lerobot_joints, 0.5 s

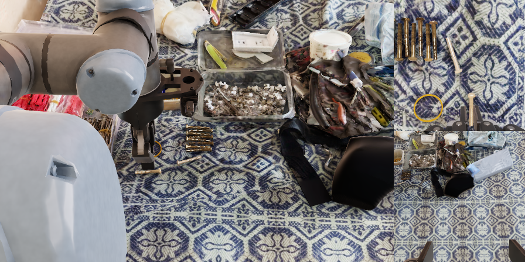R joints -71 -54 -111 -78 82 16, 375 -305 470, 47 1 -88, 1 -100 -1, 88. L joints -90 -133 -80 -66 88 86, 671 100 31, -16 -4 -99, -98 -6 16, 11. Camera 158 -8 769, 62 3 -79, 3 -100 -1
{"right_j1.pos": -71.3, "right_j2.pos": -53.9, "right_j3.pos": -110.8, "right_j4.pos": -78.2, "right_j5.pos": 82.1, "right_j6.pos": 16.2, "right_grip.pos": 100, "left_j1.pos": -90.4, "left_j2.pos": -133.1, "left_j3.pos": -80.1, "left_j4.pos": -66.3, "left_j5.pos": 87.9, "left_j6.pos": 85.9, "left_grip.pos": 13}

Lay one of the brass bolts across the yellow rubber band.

{"right_j1.pos": -71.3, "right_j2.pos": -53.9, "right_j3.pos": -110.8, "right_j4.pos": -78.2, "right_j5.pos": 82.1, "right_j6.pos": 16.2, "right_grip.pos": 100, "left_j1.pos": -90.4, "left_j2.pos": -132.9, "left_j3.pos": -80.6, "left_j4.pos": -66.2, "left_j5.pos": 87.9, "left_j6.pos": 86.0, "left_grip.pos": 13}
